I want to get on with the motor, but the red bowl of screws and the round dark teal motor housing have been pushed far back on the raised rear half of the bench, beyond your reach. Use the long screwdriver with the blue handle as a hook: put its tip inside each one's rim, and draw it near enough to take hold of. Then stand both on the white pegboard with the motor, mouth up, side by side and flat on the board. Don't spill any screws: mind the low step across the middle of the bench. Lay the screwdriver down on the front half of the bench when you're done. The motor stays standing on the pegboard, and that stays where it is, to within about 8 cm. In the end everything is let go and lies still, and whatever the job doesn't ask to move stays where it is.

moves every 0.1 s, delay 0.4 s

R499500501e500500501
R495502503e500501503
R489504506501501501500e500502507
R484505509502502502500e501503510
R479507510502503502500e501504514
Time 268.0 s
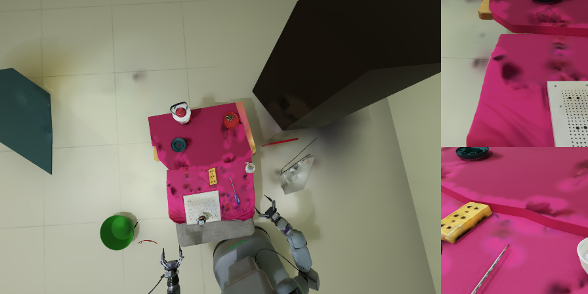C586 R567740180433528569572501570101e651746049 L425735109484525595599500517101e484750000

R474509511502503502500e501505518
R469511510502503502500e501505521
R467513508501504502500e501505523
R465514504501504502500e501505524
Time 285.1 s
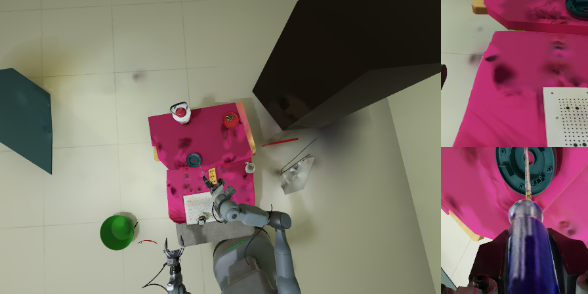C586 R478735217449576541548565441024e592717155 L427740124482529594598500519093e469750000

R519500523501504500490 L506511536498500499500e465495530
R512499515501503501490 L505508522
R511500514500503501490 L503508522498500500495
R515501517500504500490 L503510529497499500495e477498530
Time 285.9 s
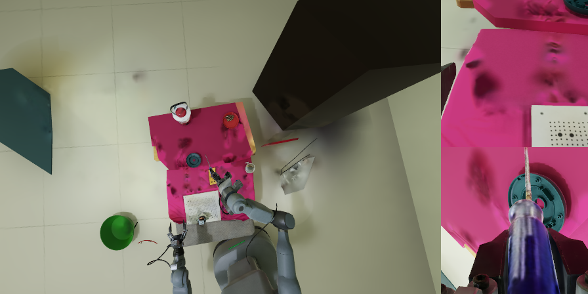C586 R489736229452575546542565437024e597717155 L431747145482535592598499520084e448749000

R519500523501505501490 L506511537498500499500e485499538
R512499515500503501490 L501507522
R512500515500503500490 L503507522498500499494
R514501518500504500490 L503510529497499499494e491498532
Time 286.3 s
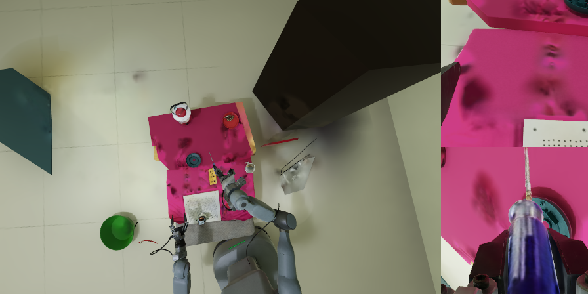C586 R495737236455575549539565435024e599716155 L433751157481538591598499520078e442749002

R518499522501505500490 L505511536e490495539
R513498515501503500490 L502506522
R512498515501503501490 L502508522498500500495
R514499519501503501490 L502509530497499500495e494495533
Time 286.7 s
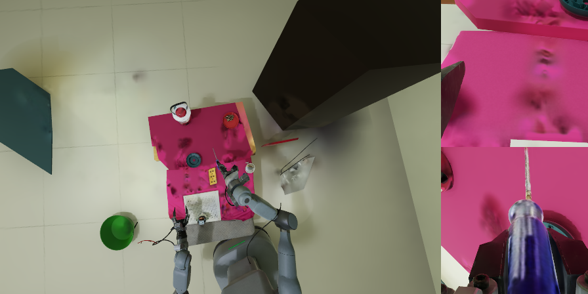C586 R500738242457575551536566433024e601716155 L434754168481541589598498521073e438749014

R519500523500505500490 L504511536497499499500e494492540
R513499515500503500490 L501507522
R512498515501503500490 L502508522498499500495
R515499519501504501490 L503510529497499500495e497491531
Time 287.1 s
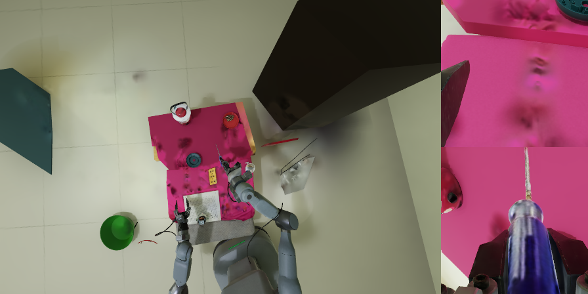C586 R505738248459574553533566433024e601715155 L435757177481543588598499521069e437749023

R519499523501505501490 L506511536497500499500e496487538
R513498515501503500490 L499506522
R512499515501503500490 L501507522498499500495
R514499519501504500490 L503510529498499500495e500488531
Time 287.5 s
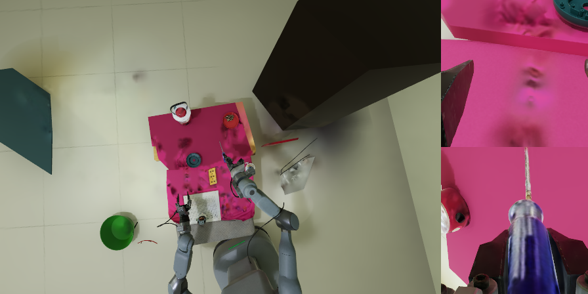C586 R511738255462574555529567431024e602714155 L438761189481547586597498522064e436747036

R518500523500505500490 L506511536497499500500e500483537
R511499515 L499507521
R511499515501503501490e494501500 L501507522498499500495
R513499519501503501490e493500501 L501510529498499499495e505487529
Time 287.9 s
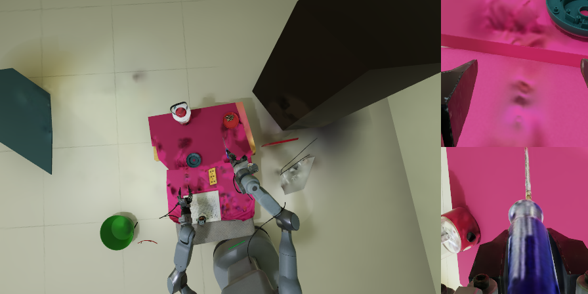C586 R516738261464573558526567431024e602714156 L439764198481548585597499523060e436744046

R516502520500504501490 L505511534498500499500e506483535
R511501514500503500490 L498506521
R508498511500502500490 L499506517498499500495
R506498511501502500490 L501507518498499500495
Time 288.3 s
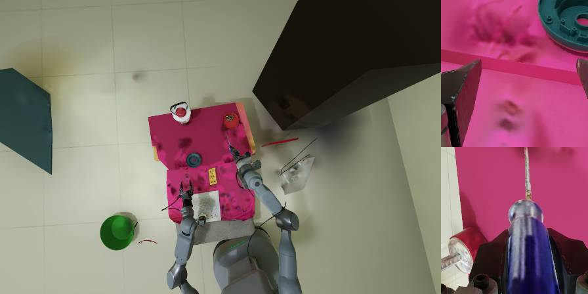C586 R521738268466573560522568430024e601713156 L440767209480551584597499524056e437739057

R508499511 L503505519e504485521
R505500508500502500490 L499505515498499500500e500483517
R504499507 L497503512
R503498506 L499502510
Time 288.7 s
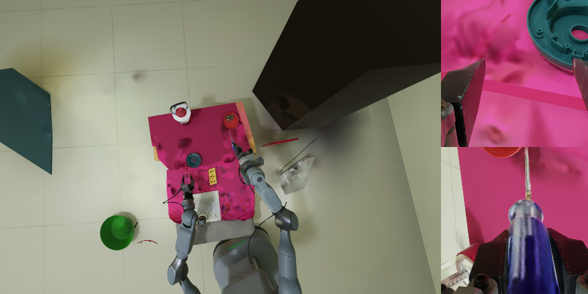C586 R526739273469573561520568429024e599712157 L441770218480553582597499524051e439735067

R503499506 L500503508
R502498505 L500502508e499489509
R502498505501501500490 L501501508e498486509
R502498505 L499501507
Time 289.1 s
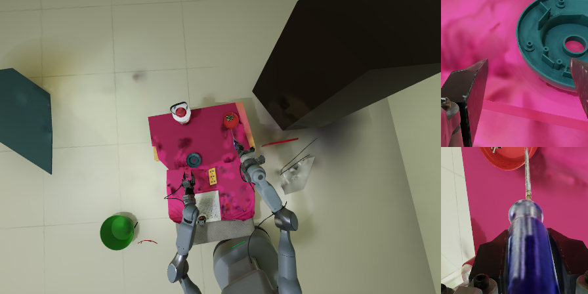C586 R528739276470573561518568429024e599711157 L442772224480555581597499525049e440730074

R501499503 L499502505499500500500
R500499502 L500501503
R499498501
R499498501
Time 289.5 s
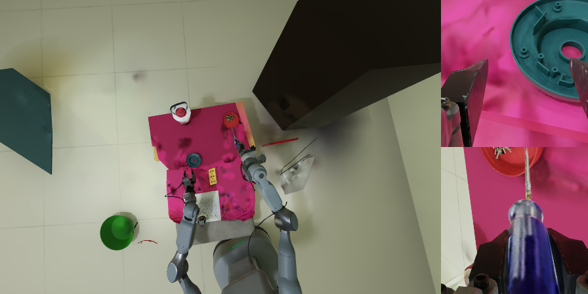C586 R530739278471573562517568429024e598710157 L442773227480555581597499525049e441728076

R499498501
R499498501
hold
hold
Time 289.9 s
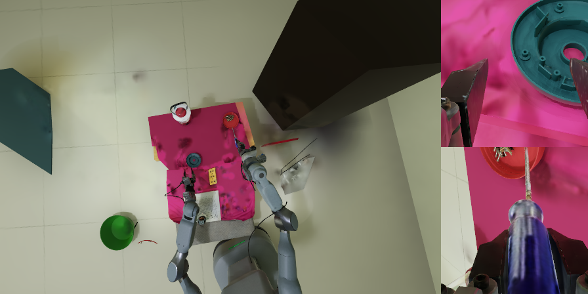C586 R530739278471573562517568429024e598710157 L442773228480555581597499525049e441727078

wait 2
R499502503 L500502504
R499504505 L499504508
R499509510 L495509515498500500500
R500513515 L491513521
R500517513 L489516523498499501500
R502519509 L487520522498498501500e523486527
R502519505 L488520517e522487523
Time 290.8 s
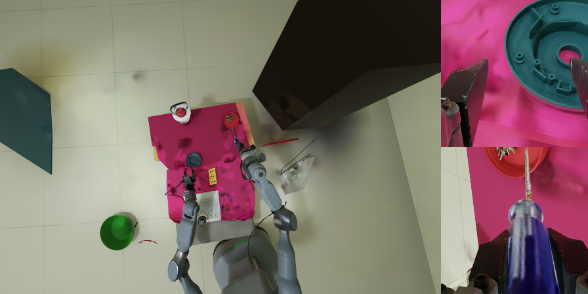C586 R529740280470572563517569429024e596709158 L443774230481556581597498524049e443726080

R501517502 L487517512
R501513498 L489515507
R502511495 L492512505
R502505491 L494507503
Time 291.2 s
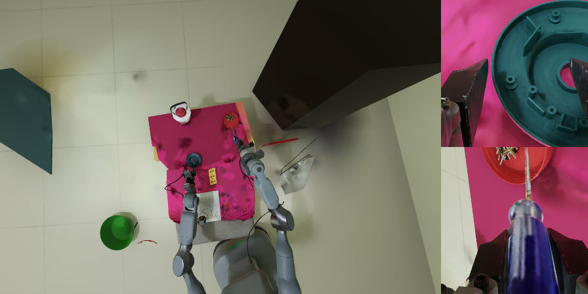C586 R529745285470572563517569429024e592708158 L442780239481558579597498524049e451722090

R504503486 L495505501
R503502479 L497502501
R504501473
R505501466500497500490 L499499500500500500460
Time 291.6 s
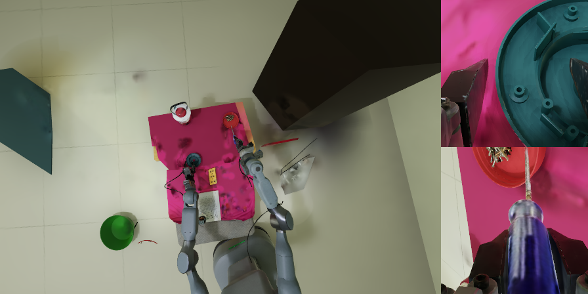C586 R529749284471572563517568429024e593710157 L439786243480558579597499525049e458720095

R505502462499496500490 L499499500500500500460
R503502475 L499499500500500500461
R502502474500497500490e518515490 L499497499500500500477
R506501468500497500490e524517486 L499494499500500500477
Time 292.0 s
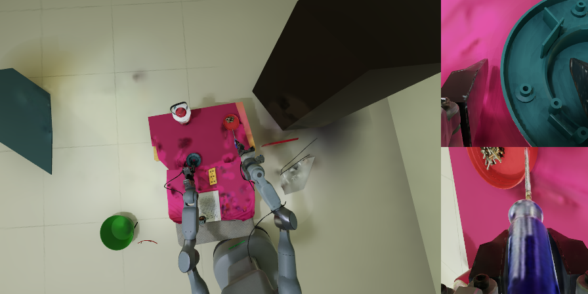C586 R531749276471572563517569429024e601716155 L439787243480558579597499525044e459720096

R506503475 L500495500500500500477
R503502473500497500490 L501489501
R505502467499497501490 L501482501
R506503474 L500483502
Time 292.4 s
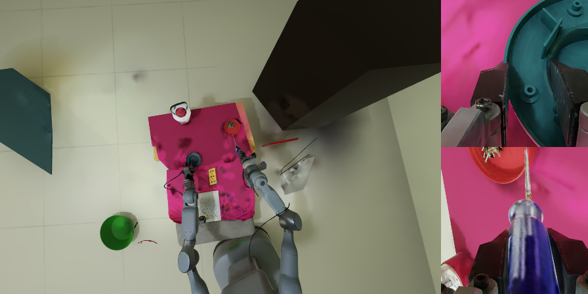C586 R533749265468572562520568430024e611721151 L438786243480558579597500525023e458720095

R504503473500497500490 L501487502e494491500
R506502467500497500490 L501491501e495492500
R506503474 L499491501
R504503473499497499490e513508488 L500495501
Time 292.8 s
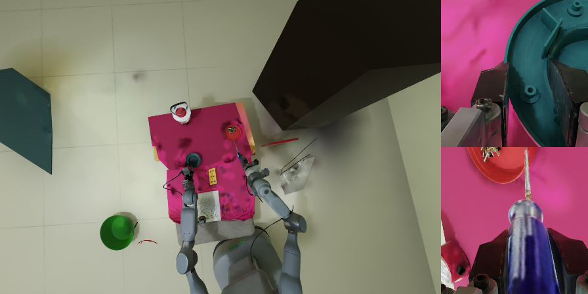C586 R536749255466572560522569430024e620725146 L438782243480559578597500525023e456719095

R506502467499497499490e517510485
R505503474
R505503473500497500490
R507502467499497500490
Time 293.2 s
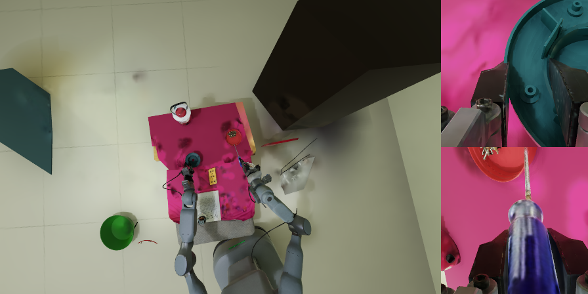C586 R538749245464572560524569431024e627727142 L438779243480558579597499525023e455717095

R506503474
R503503474499497500490
R506503469e515508483
R507503469500498500490e513509483 Le499494502
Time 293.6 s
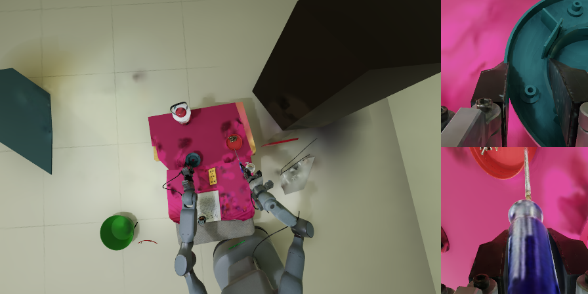C586 R540749234463572559526569432024e633729137 L438779243480558579597500525023e455717094

R503503472 Le498493502
R502502481 L499498501
R501501486
R501495493
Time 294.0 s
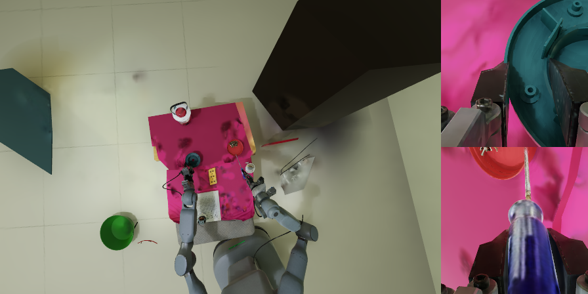C586 R543749224461572557528569433024e640730132 L438779243480558579597499525023e454717094

R501488497
R500483501e494497508
R500483502e494497508
R500486502
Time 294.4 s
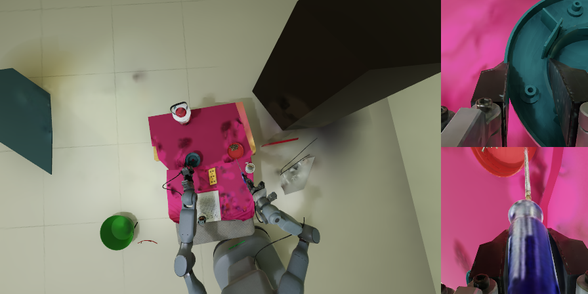C586 R543748218460572557528569433024e642731129 L438779243480558579597500525023e454715095

R500489502
R500492502
R500495501
R500496500
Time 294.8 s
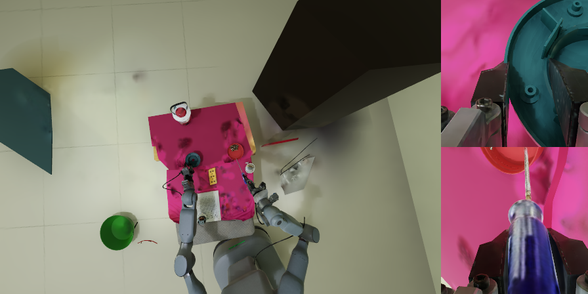C586 R544742218460572557528569433024e641729131 L438779243480558579597499525023e454715095

R500495500
R500494500
R500497500
R500500499e502494502
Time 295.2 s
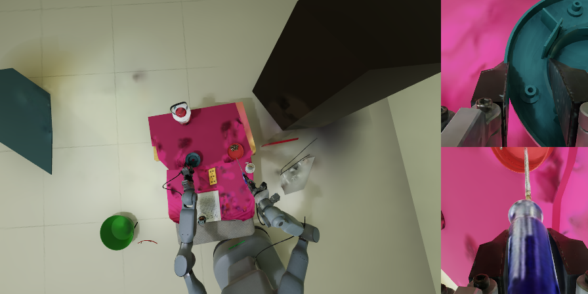C586 R544739218460572557528569433024e640728133 L438779243480558579597499525023e454715095

Re502494502
hold
hold
hold
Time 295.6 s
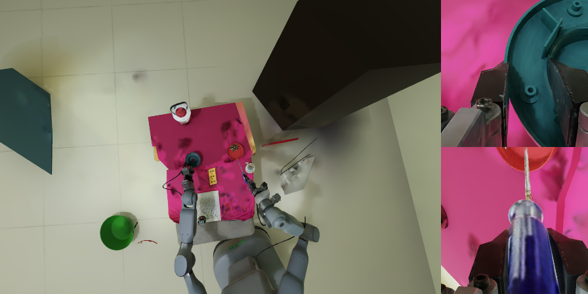C586 R544737219460572557528569433024e640727134 L438779243480558579597499525023e454715095

R500503497501499498490 L500498494
R499505495503497496490 L499496488500501500490
R499509491507495493490 L501493477500503499490
R499514487509493491490 L503492468499504499490
R498512489505495494490 L507494478500503499490
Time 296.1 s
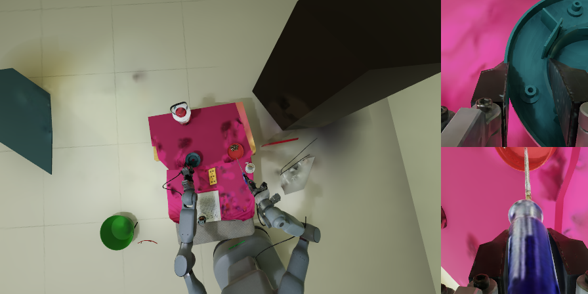C586 R544737219460572557529569433024e641726133 L438779243480558579597500525023e453715094

R498513488507494493490 L510495479500504499490
R499514486511492490490 L509497471500504499490
R498521479512490487490e518490489 L500500465500503500490
R497520479512490487490e516489490 L505502468500504500490
